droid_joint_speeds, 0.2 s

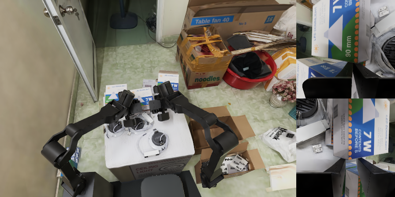R joints 27 101 66 -17 -8 -74, 396 -85 97, 50 40 -77, 81 10 57, 18. L joints -39 101 68 -18 -11 52, 377 51 99, 60 -23 -77, -80 -13 -58, 0. Camera -120 -27 929, 55 -2 -83, -5 -100 -1

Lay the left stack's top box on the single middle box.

[-0.01, 0.14, -0.12, 0.25, 0.00, -0.01, 0.77, 0.03, 0.11, -0.15, 0.26, 0.03, 0.03, 1.00]
